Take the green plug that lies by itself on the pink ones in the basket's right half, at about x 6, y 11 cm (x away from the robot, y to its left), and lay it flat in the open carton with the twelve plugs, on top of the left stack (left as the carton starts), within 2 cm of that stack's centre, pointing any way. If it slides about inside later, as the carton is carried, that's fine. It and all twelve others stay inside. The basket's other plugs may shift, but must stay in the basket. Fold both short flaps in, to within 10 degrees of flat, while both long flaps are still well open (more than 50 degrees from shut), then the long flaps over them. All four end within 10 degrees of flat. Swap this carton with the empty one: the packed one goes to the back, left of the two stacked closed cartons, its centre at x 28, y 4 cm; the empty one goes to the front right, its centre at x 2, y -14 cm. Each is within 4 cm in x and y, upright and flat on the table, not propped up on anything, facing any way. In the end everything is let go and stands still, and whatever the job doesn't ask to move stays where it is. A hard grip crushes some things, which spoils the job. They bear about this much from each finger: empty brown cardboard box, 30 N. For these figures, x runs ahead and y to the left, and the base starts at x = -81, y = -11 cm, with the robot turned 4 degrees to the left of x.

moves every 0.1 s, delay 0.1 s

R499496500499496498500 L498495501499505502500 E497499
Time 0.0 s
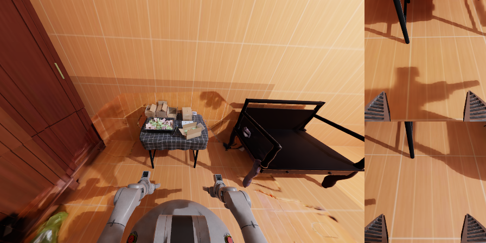C533 R562717346502587550600498500119e549611228 L447716350499586552600501500119e433611230 E500533

R499491500499491496500 L496490501499511505500
R500488502499487495500 L492485503498515508500
R502487502499486494500 L490484503498517509500
R503486502498486493500 L489482505498518509500
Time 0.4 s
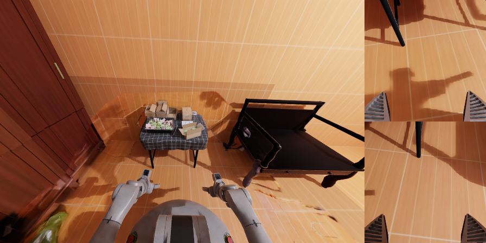C533 R561713346499587548598493516119e556611228 L447711351502587549598508481119e424609233 E500533

R502485502498485493500 L488483504498518509500
R503484503499485493500 L487482505498517510500
R504485503499485493500 L487483505498517510500
R504485503498485493500 L487482506498517509500
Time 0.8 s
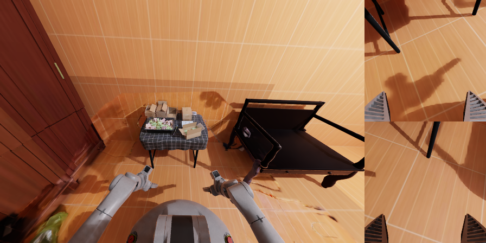C533 R560708346496589546592485536119e567611230 L445705351504589546588518457119e411603241 E500533

R504485504498485493500 L486482506498518510500
R505485505499485492500 L486482506499518510500
R505485504499485492500 L486482507499517510500
R504485504499485493500 L487481507499517509500
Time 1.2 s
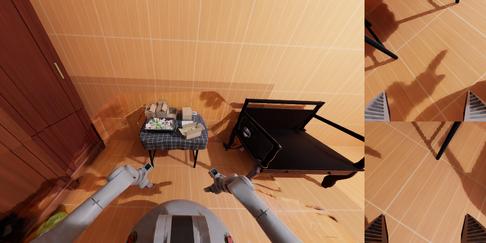C533 R559703346495591542580479556119e579609234 L442699351505591542572526436119e400595250 E500533

R505485505499485493500 L487480508499518509500
R505485505499486493500 L487479509499518509500
R505484506499486493500 L489478509499518509500
R504484506499485493500 L489476510500518509500
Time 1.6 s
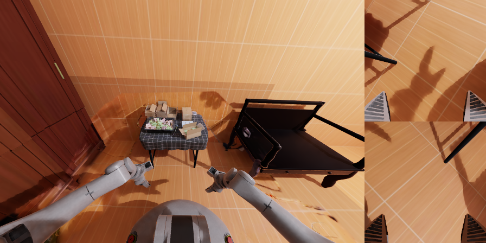C533 R558698347494592539567475570119e589605239 L440694351505593538554529421119e392585258 E500533

R505483507500485493500 L489475510500518509500
R505482508500485493500 L490474510500518509500
R502482507500485493500 L490473511500518508500
R502481508500485493500 L490472510500518507493
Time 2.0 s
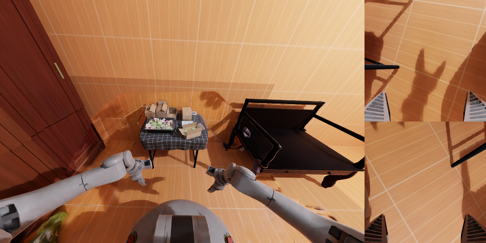C533 R558694346494594535548472583119e599600246 L437686352503594535529532410119e386573266 E500533

R501480508499485494500 L490472509500519508493
R500479509499485494500 L491472507500519508493
R500477510500485494500e512485519 L492471508500518507500e491476502
R498476509500485494500e510486517 L492471506500518507494
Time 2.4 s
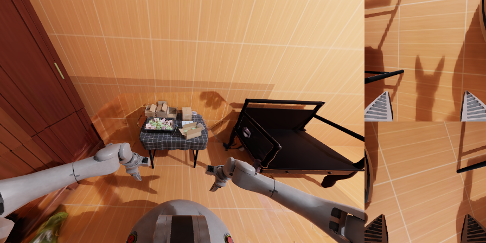C533 R557686347495595531525471593119e606592255 L433675355502595532498533405109e381561269 E500533

R496478505499484494500 L493472504500519507500
R495475506499484494493 L492471504500519507493
R496471508499485494493 L491470504500519507495
R494468507498485495491 L491469504500519507492
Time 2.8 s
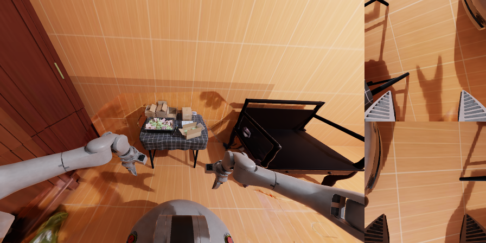C533 R555680346497596526505474596113e609587261 L431665355502595531474531408101e379553269 E500533

R492466506498485495495 L491468504500519507494
R490462505498485495490 L492467505500519507490
R488459504498485495493e505474530 L492467505500519507494
R485455503497487496486e503471533 L492466504500519506491
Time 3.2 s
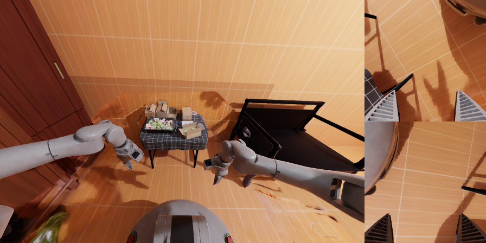C533 R551666345499598519480481596098e612578272 L429652356502595530445526421087e377543268 E500533

R484448506497489497489 L492466504500519506494
R480449503497491498482 L491466503500519506489
R479446506498494499488 L492466503500519506493
R479444508499496500482 L491466503500519506490
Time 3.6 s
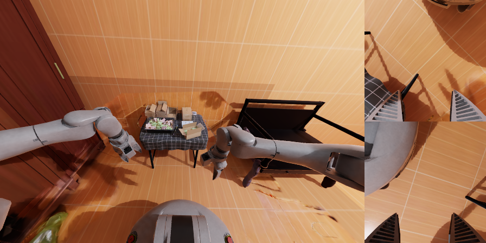C533 R545652342500599512468489594077e612566283 L427641356502596529426521436075e376537267 E500533

R479446507499496500489 L492465504500519506494
R479449503498496500482 L492465504500518506489
R479449501497496499488 L493464504500519505493
R480451501497497499482e484450526 L494463504500519505489
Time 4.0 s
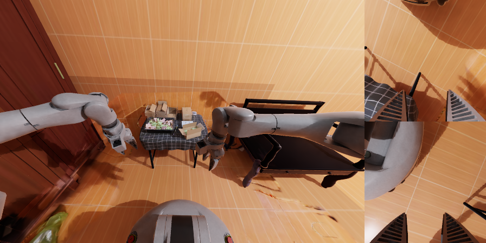C533 R536631340500600505463495593048e608546297 L424628356502597526409513461059e376530267 E500533

R480452502498497499489 L491457509502519506493
R482456502498497500485 L491450516504517505491
R483461498497497500492 L493452516505515504495
R490476500 L496466514504508502500
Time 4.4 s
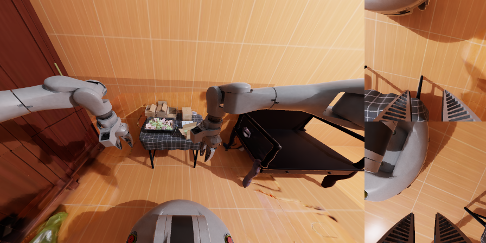C533 R529617339500600500460500592029e603532304 L421618356502597524402506481047e377523270 E500533

R496490503e495486503 L499484508502503501500
R500500499 L500494504
L500498501
hold
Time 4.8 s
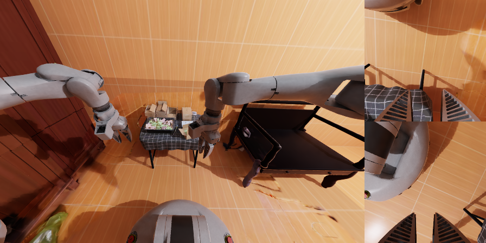C533 R528612339500600500459500591027e601526305 L420612359502596527401506486046e377519270 E500533

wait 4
B505501499
B509502499
B514504498
B518505498
B520506498
B521507498
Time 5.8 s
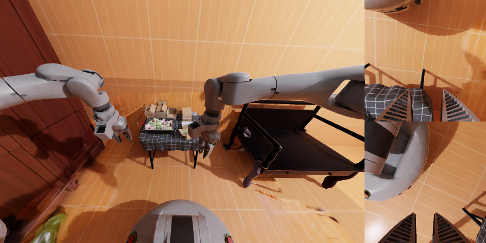C533 R527613340500600500459500591027e601526306 L420612360502596527401505486046e377519271 E500533

B521508498
B521508498
B521508498
B521508498
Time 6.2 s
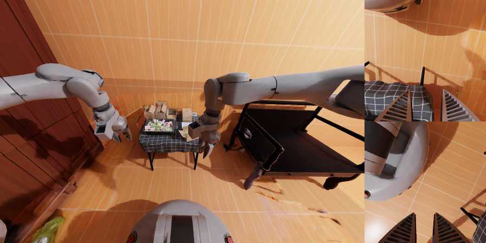C533 R534612343500600500457500590027e609525310 L427611360501596527401505484046e385518271 E500533

B521508498
B521508498
B521508497
B521507497
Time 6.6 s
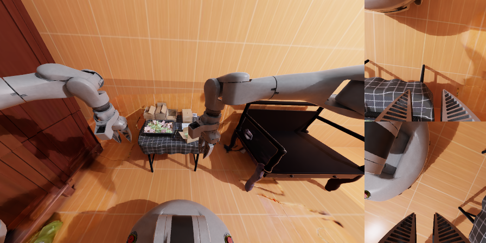C533 R530613344500600500458500591027e604527310 L423612362501596527401505485046e380519273 E500533

B521507498
B521507498
B521508498
B521508497
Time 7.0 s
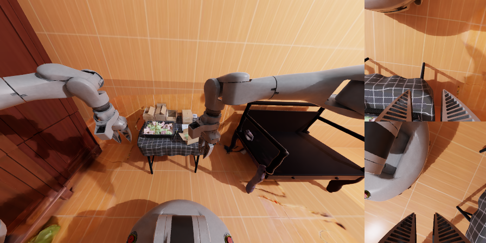C533 R532608341500600500458500591027e606522308 L425607359501596527401505485046e382515271 E500533

B521508497
B521508498
B521508498
B521508498
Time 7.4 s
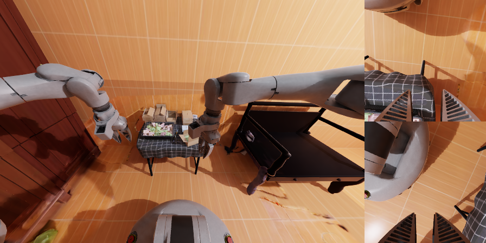C533 R531606342500600500458500591027e606520309 L424605360501596527401505485046e382513271 E500533

B521508498
B521508497
B521508497
B521508497
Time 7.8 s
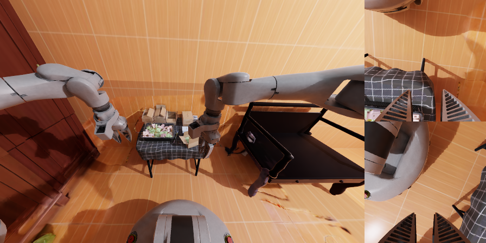C533 R534609340500600500459500591027e608523305 L427608359502596527401505486046e383515271 E500533

B521508498
B521508498
B521507498
B521507498
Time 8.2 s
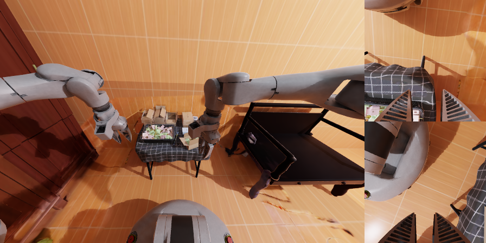C533 R527611340500600500459500591027e601525306 L420610359502596527401505486046e376518271 E500533

B521507497
B521508498
B521508498
B521508497
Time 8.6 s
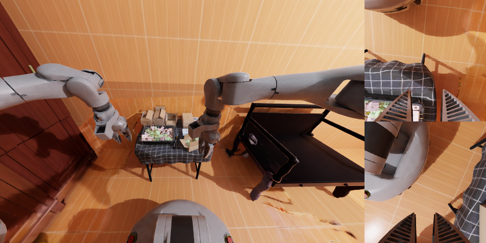C534 R525612344500600500458500591027e600526310 L418612362501596527401505485046e375519274 E500533

B521508497
B521508497
B521508498
B521508498
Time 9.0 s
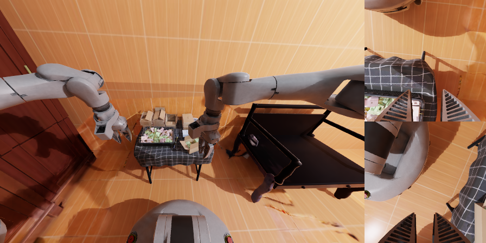C534 R530613341500600500458500591027e605527307 L423612359501596527401505485046e380519271 E500533

B521508498
B521508498
B521508498
B520508498
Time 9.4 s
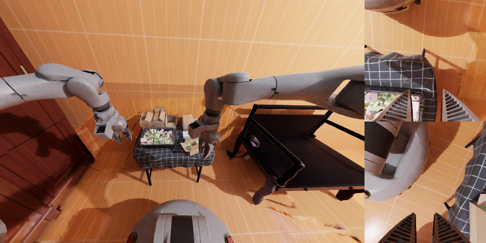C533 R532612344500600500458500591027e606526310 L425611362501596527401505485046e382518274 E500533

B520508497
B520508497
B521507498
B521507498
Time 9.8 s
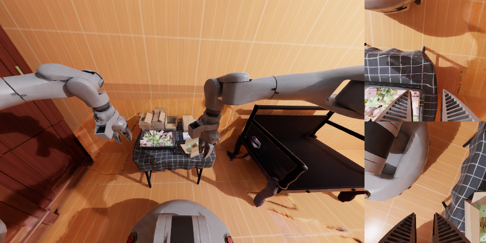C533 R530611344500600500459500591027e604525309 L424611364502596527401505487046e380518276 E500533

B521507498
B521508497
B521508498
B521508498
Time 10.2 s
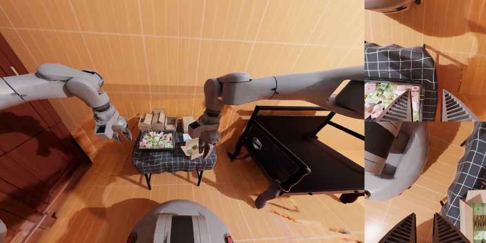C533 R530611342500600500458500591027e604524309 L423610361501596527401505485046e380517273 E500533

B521508498
B521508497
B521508497
B521508498
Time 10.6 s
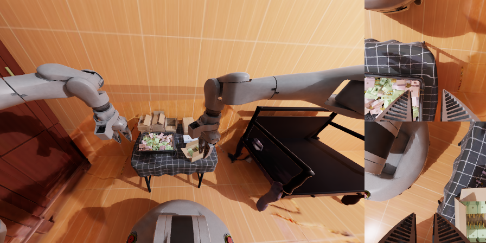C534 R531611341500600500458500591027e605525307 L424610360501596527401505486046e381518271 E500533

B521508498
B521508497
B521508498
B521508498
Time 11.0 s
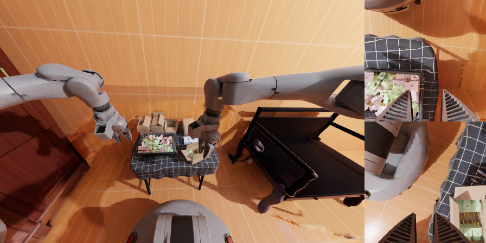C533 R532609343500600500458500591027e606523309 L424608361501596527401505486046e381516273 E500533

B521508498
B521508497
B521508497
B521508498
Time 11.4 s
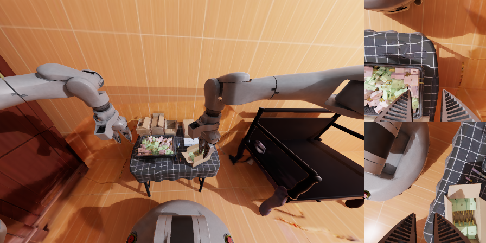C533 R530609344500600500457500590027e605523311 L423609362501596527401505485046e381516273 E500533

B521508498
B521508498
B521508497
B521507497
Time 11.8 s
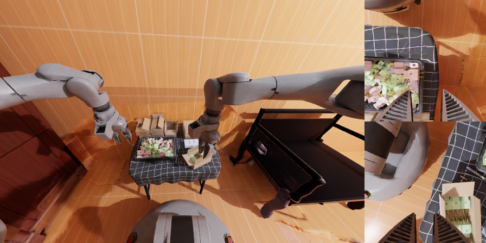C533 R531610343500600500458500591027e606523310 L424609361501596527401505485046e382516272 E500533

B520507497
B520507498
B520508498
B521508498
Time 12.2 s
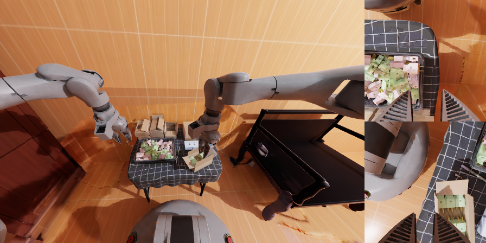C533 R526608339500600500459500591027e600522305 L419608358501596527401505486046e376515270 E500533

B521508498
B521508498
B521508498
B521508497
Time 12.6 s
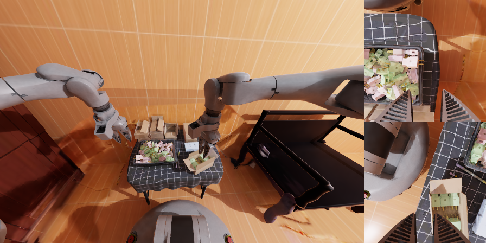C534 R532612341500600500458500591027e606525308 L425611359501596527401505485046e382518271 E500533

B521508497
B521508498
B521508498
B521508498
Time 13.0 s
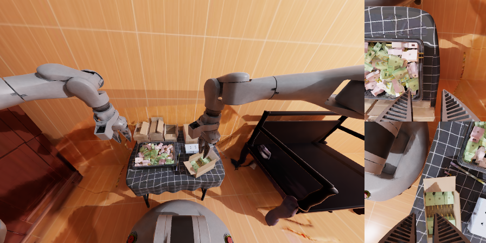C534 R531610337500600500458500591027e605523304 L423609355501596527401505485046e381516266 E500533

B521508498
B521508497
B521508497
B521508498
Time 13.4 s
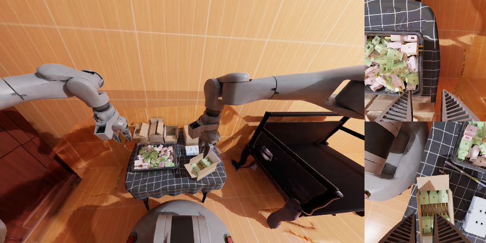C533 R529609342500600500458500591027e604523308 L422608360501596527401505485046e379515271 E500533

B520508498
B520508498
B520508497
B521508497
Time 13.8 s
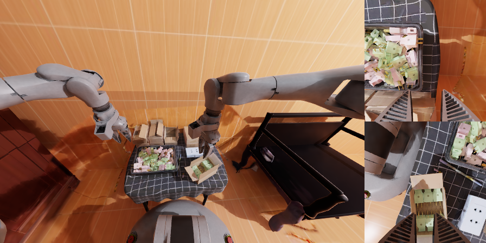C533 R530613342500600500458500591027e604526309 L423612360501596527401505485046e380519272 E500533

B521508498
B521508498
B521508498
B521507497
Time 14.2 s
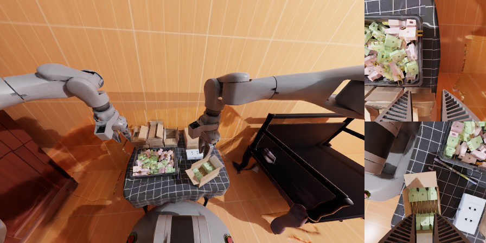C534 R533608343500600500458500591027e607522309 L425607362501596527401505486046e382514273 E500533

B521507497
B521507498
B521508498
B521508498
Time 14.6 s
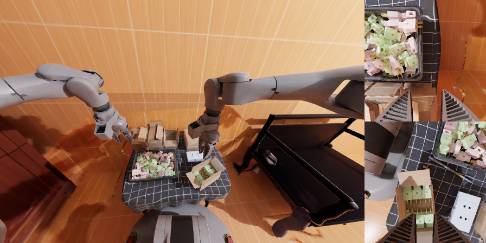C533 R531609341500600500459500591027e604523306 L424608360502596527401505487046e380515273 E500533

B516507498
B511506499
B506504499
hold
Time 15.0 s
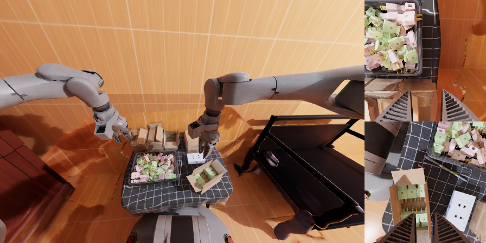C533 R530611341500600500458500591027e604525307 L423611359501596527401505485046e380518271 E500533

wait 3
R499500500e499499501
R496502499e497499502
R492505498498501501500e494499504
R489508497496503502500e492499505
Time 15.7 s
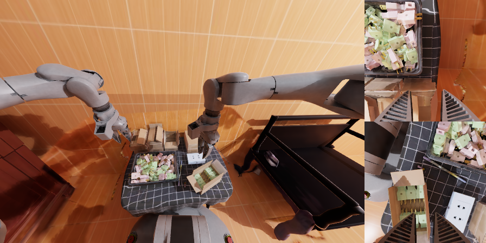C533 R528612340499600499458500591027e603525307 L423611359501596527401505485046e380518270 E500533

R485510498496504502500e490498507
R481512497496504503500e487498508
R479513496496506503500e485498509
R477514496495507503500e483498510
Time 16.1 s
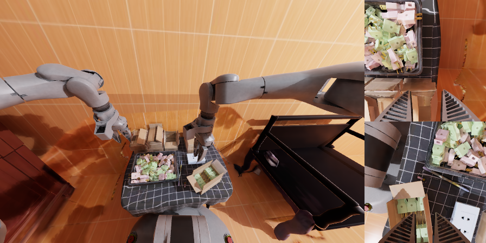C533 R522616338495600493463505593027e599524310 L423611359501596527401505485046e380518270 E500533

R476515497495508502500e480497511
R475516498495509502500e478497511
R475516499496510501500e477497510
R475517500496512501500e475497510
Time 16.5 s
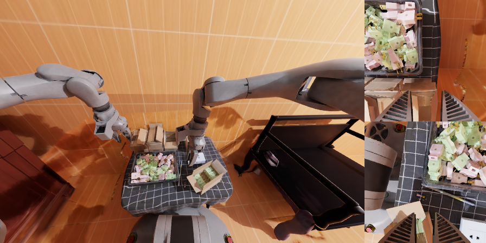C533 R510623336489598486476511596027e590523314 L423611359501596527401505485046e380518270 E500533

R475517501497513500500e474497509
R477517503498513499500e473498509
R478517504498513499500e473498508
R480517506499514498500e472498507
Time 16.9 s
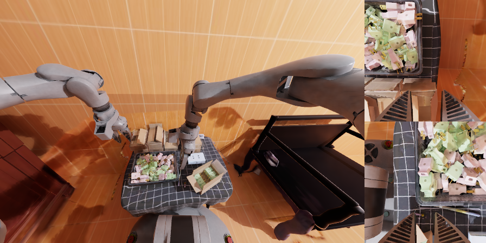C533 R501631336486598483494516599027e580522318 L423611359501596527401505485046e380518270 E500533

R481515508500514497500e471498506
R484514508500514496500e471498505
R486514508501514496500e472498503
R488513509502513495500e473498502
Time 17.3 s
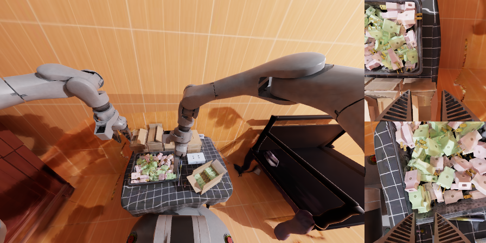C533 R494636338486598485513517598027e571522319 L423611359501596527401505485046e380518270 E500533

R490511509502512495500e473499501
R491509509502512495500e474499500
R493507509503512494500e476500500
R494506508503510494500e477500499
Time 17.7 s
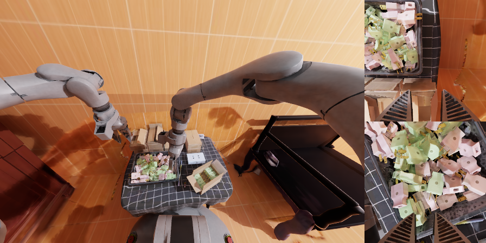C533 R490640341490599490531513594027e561521320 L423611359501596527401505485046e380518270 E500533

R495505506502509495500e479500498
R495503506502508496500e482500498
R496502505503507496500e484500498
R498502504502506496500e486500498
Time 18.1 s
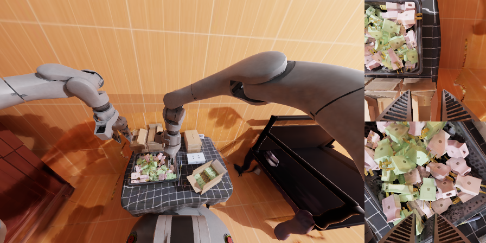C533 R487642344495600495545507589027e552522319 L423611359501596527401505485046e380518270 E500533

R499501503501504497500e489500498
R499500502501503498500e492500499
Re495500499
Re497500500
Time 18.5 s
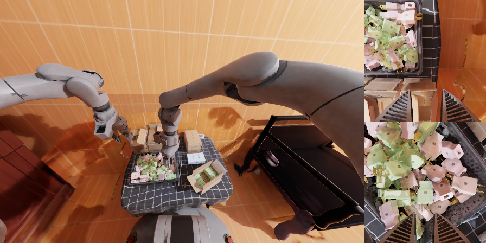C533 R486642345497600496549505587027e549522319 L423611359501596527401505485046e380518270 E500533

hold
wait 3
R501504500
R501509500500499499500
R500512499500498500500
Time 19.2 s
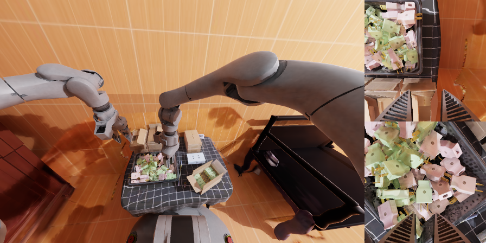C533 R486643345498600497550504587027e549522319 L423611359501596527401505485046e380518270 E500533

R499514497
R499514497499498501500
R499513498
R499513498
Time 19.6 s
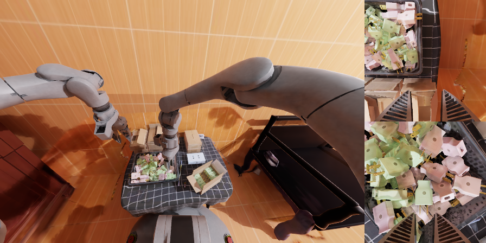C533 R487648345498600496547504588027e548525319 L423611359501596527401505485046e380518270 E500533

R499513498
R498513498
R498513498
R499509499
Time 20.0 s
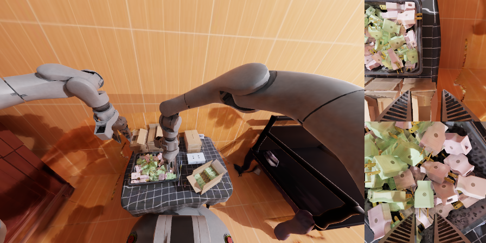C533 R486651344498600496547505588027e548527319 L423611359501596527401505485046e380518270 E500533

R499504499
R499502499500500500481
R499502499500500500482
R499501499499500500493
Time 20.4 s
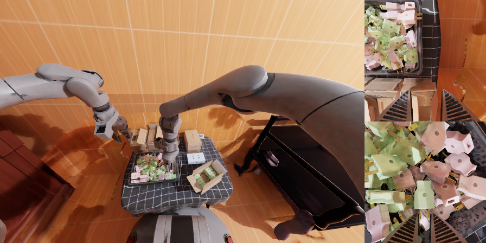C533 R486652344498600496547504588015e548528319 L423611359501596527401505485046e380518270 E500533

R499501499499500500495
R501502499500499500495
R501501499500499500495
R500481500500500500504
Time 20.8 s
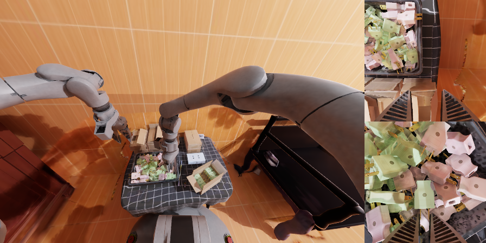C533 R486653344498600496547505588014e548527319 L423610359501596527401505485046e380518270 E500533

R500461500
R509451500500495502500
R521452500501489504500
R530462498501484506500
